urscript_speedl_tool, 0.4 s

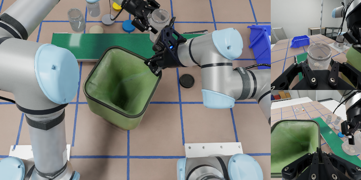R 64 652 375, -55 79 27, 44 0 90, 6. L 117 665 552, 81 41 -41, -45 -1 -89, 75. Camera 926, 2 93 38, 100 -3 0

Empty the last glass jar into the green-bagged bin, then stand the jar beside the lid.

speedl(in_tool([0.000, 0.000, 0.000, 0.00, 0.00, 0.00]), a=5) # right
rq_move(255) # right
speedl(in_tool([0.138, 0.203, -0.130, 0.14, 0.14, -0.05]), a=5) # left
rq_move(155) # left
